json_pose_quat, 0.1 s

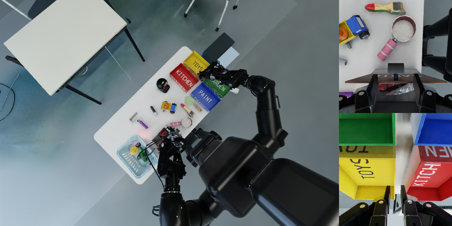R 509 -416 93, 64 0 -77, -2 100 -1, 19. L 315 70 269, 1 -27 -96, -100 -3 -1, 55. Camera 385 66 1047, 7 -7 -100, -71 -71 0
{"right": {"position": [0.509, -0.416, 0.093], "rotation": [0.339, -0.012, 0.941, -0.002], "gripper": 0.019}, "left": {"position": [0.315, 0.070, 0.269], "rotation": [0.092, 0.712, -0.689, 0.099], "gripper": 0.055}}

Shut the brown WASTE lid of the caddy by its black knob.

{"right": {"position": [0.509, -0.417, 0.095], "rotation": [0.340, -0.012, 0.940, -0.004]}, "left": {"rotation": [0.093, 0.712, -0.689, 0.099], "gripper": 0.056}}
